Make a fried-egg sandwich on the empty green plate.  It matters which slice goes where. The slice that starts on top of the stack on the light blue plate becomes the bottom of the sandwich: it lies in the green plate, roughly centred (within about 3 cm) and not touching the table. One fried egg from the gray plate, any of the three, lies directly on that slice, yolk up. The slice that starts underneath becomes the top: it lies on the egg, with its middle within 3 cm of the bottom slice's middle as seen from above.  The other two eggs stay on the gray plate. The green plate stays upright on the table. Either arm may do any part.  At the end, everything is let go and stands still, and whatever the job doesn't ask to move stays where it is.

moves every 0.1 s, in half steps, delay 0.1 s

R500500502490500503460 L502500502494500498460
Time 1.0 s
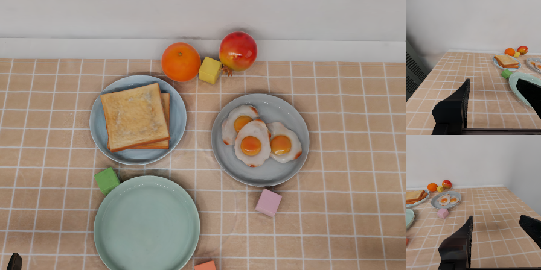C570 R573659251509536593600498492097 L420657259501536593600496501097

R498500504480500505460 L504500502486500497460
R497500512468500508460 L506500506476500495460
R495498518460498506460 L509496510470500492460
R486498529454494508460 L511496515467498490460
R478500537454490508468 L513496517467498488468
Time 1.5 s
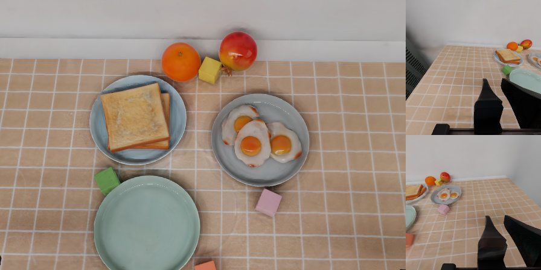C570 R572659253507553584600500492024 L420657259500549587600495502024

R469502550454486510484 L515496523467498488484
R461504560454484510500 L517498525465498488500
R456504568458482508500 L517498527469498488500
R454504573464484506500 L517500527473500487500
R456504570470486506500 L515500525477500489500
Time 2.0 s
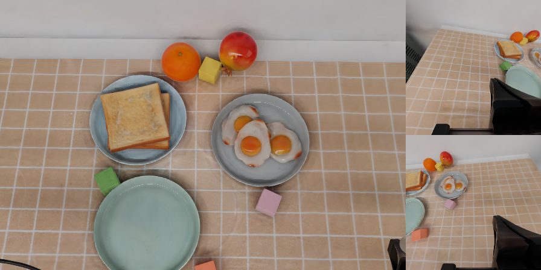C570 R567659262497575566600505499000 L423657263503566575599489506000

R452504569474488505500 L515500527477500491500
R450506569476488505500 L516498529479498491500
R446506569478490507500 L516498531479496489500
R461508550484492505500 L515500521485498491500
R457506548488494505500 L517500525483498491500
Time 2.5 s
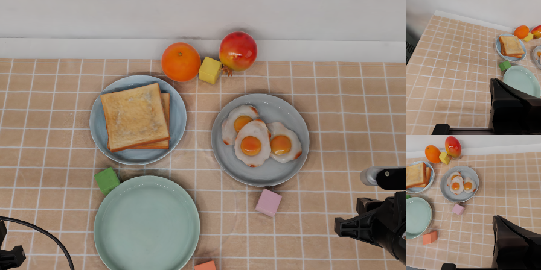C570 R557660277489586549599508508000 L424658269506577564598485509000

R451508553488492505500 L518502531481496489500
R441508561486490507500 L522502537479496487500
R456506544490492505500 L517500527485496489500
R452506543490492505500 L520502531485496489500
R446508547492492504500 L522506537483496487500
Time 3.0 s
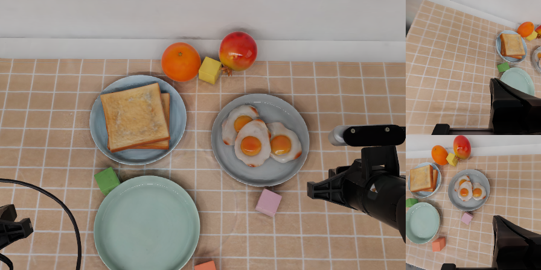C570 R547661289483589542598513512000 L427659275509584553597481514000

R437510557490490505500 L524502545481496487500
R452508541492492504500 L522502533485496489500
R448510539492494504500 L522504537485496489500
R440510541492492506500 L526508545485496487500
R429512550492490506500 L531510552483496485500
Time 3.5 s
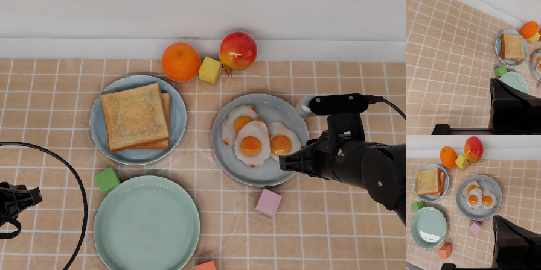C570 R538662298479590537597515518000 L430660282513589545596477518000

R446510535494494504500 L524506539487496487500
R444510531494494504500 L526508539487496487500
R438512535494492506500 L528510545485496485500
R426514542494490506500 L531514554483496485500
R443512529494492506500 L524510539487496487500
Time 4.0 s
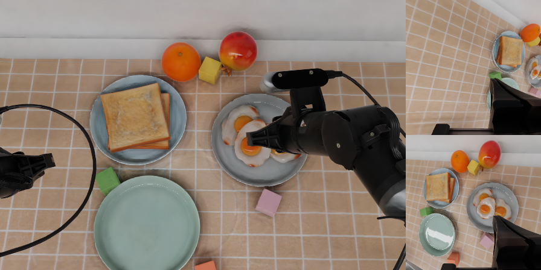C570 R526664307475591534596518522000 L434662292519591536593472523000

R441514525494492506500 L524512539489496487500
R433516530494492506500 L528514543487496487500
R422518534496490506500 L531518552485496485500
R439514523496492504500 L524514539489496487500
R439516519496492506500 L526516537489496487500
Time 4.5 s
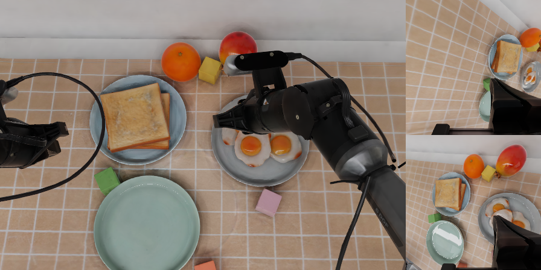C570 R512667315469590530593523528000 L438666303526592528590466529000

R431518522494492506500 L528520541489498485500
R419522526494490508500 L531524548487498485500
R437518517494492506500 L526518535489498487500
R443520513494492506500 L524518531491498488500
R447520513496494506500 L523518527491498488500
